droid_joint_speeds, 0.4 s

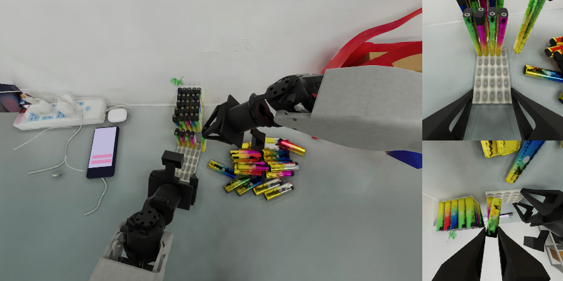R joints -60 -39 94 95 124 25 -18, 514 59 107, 9 70 -71, -97 23 10, 23. L joints -25 8 -11 -113 2 41 -1, 431 134 13, 70 -15 -70, -22 -97 -1, 69. Camera 287 50 532, 43 0 -90, -1 -100 -1

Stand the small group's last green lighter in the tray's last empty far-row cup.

[0.01, 0.05, 0.01, -0.07, 0.01, -0.03, -0.01, 0.86, 0.00, 0.00, 0.00, 0.00, 0.00, 0.00, 0.00, 0.28]
